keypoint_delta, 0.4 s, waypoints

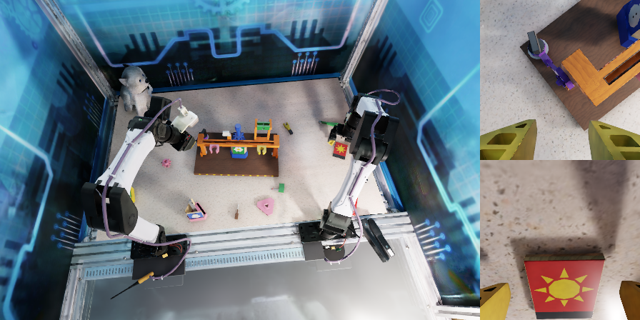R 416 962 569, -5 99 -13, 94 0 -35, 75. L -212 800 509, 31 87 38, 77 0 -64, 34. Camera 982, -2 89 47, 100 2 0

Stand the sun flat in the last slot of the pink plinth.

R498509496497500506506500503 L500500500504500497497500503
